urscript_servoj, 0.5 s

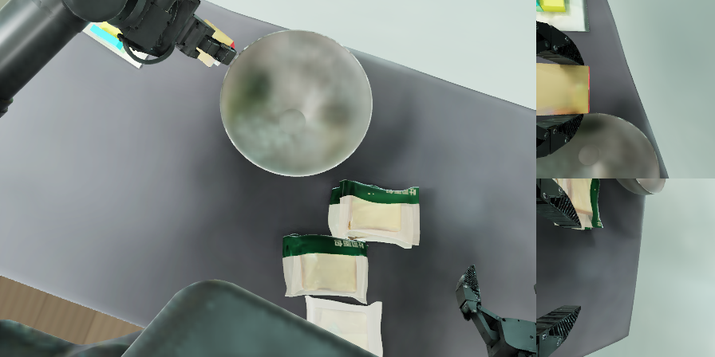R joints 63 -23 -22 -134 -26 17 7, 259 -345 183, 79 12 -60, 16 -99 1, 105. L joints -34 46 -32 -98 82 76 32, 475 257 173, 35 -12 -93, -34 -94 -1, 67. Camera 155 31 947, 15 5 -99, 34 -94 0
servoj([1.0996, -0.4070, -0.3861, -2.3427, -0.4579, 0.2977, 0.1233]) # right
rq_move(0) # right
servoj([-0.5855, 0.7992, -0.5513, -1.7045, 1.4240, 1.3212, 0.5507]) # left
rq_move(93) # left

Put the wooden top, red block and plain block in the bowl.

servoj([-0.6463, 0.6664, -0.6478, -1.6875, 1.5787, 1.3043, 0.7925]) # left
rq_move(110) # left
